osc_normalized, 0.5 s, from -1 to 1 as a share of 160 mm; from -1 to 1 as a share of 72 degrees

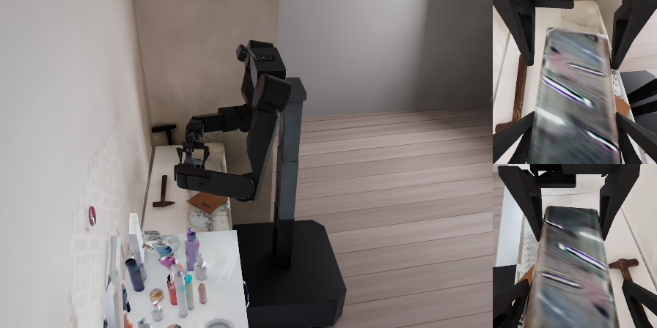R 440 27 190, 11 77 -63, 99 -13 2, 99. L 444 101 183, -8 -76 -65, -99 10 0, 81. Base. Camera 345 1659 1292, -8 -82 -56, -100 9 0

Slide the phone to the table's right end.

[-0.007, 0.019, -0.050, -0.005, 0.017, 0.000, -1.00, 0.000, 0.000, 0.000, 0.000, 0.000, 0.000, -0.20, 0.000, 0.000, 0.000]
